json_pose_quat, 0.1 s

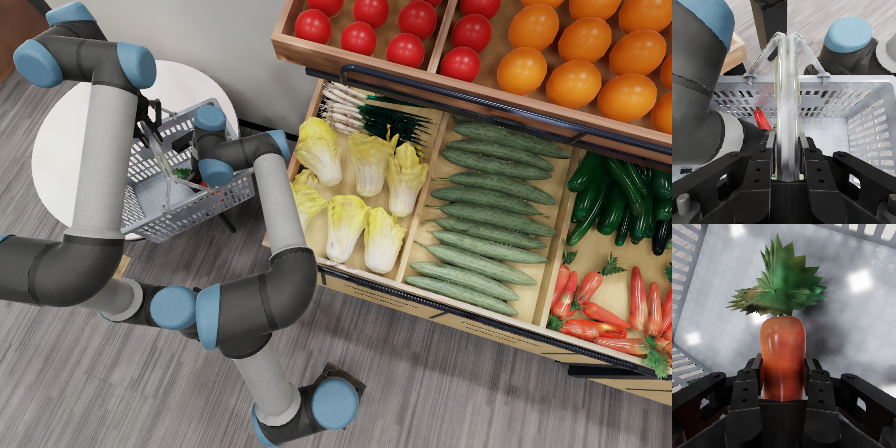R 337 405 249, -35 21 -91, 92 -10 -38, 32. L 323 440 502, -26 -42 -87, -85 52 1, 18. Camera 94 -199 1331, 29 16 -94, 48 -88 0
{"right": {"position": [0.337, 0.405, 0.249], "rotation": [0.201, -0.738, -0.641, 0.064], "gripper": 0.032}, "left": {"position": [0.323, 0.440, 0.502], "rotation": [0.226, 0.473, -0.842, 0.124], "gripper": 0.018}}

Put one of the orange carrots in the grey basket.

{"right": {"position": [0.335, 0.407, 0.243], "rotation": [0.201, -0.738, -0.641, 0.068], "gripper": 0.000}, "left": {"gripper": 0.000}}
